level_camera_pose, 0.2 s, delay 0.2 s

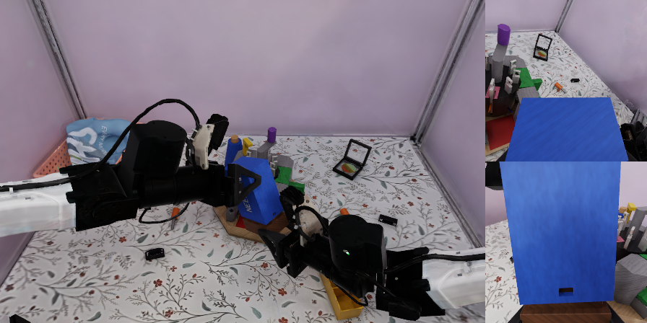R 56 493 384, -67 23 71, 73 0 68, 52. L -2 401 423, 79 36 50, 62 -44 -65, 71. Camera 679, 0 65 76, 100 0 0
R514623346433523571573500568052 L499600356579536550562456435071

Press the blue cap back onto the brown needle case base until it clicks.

R513620346432518571572501569012 L500605354578541547562456435030
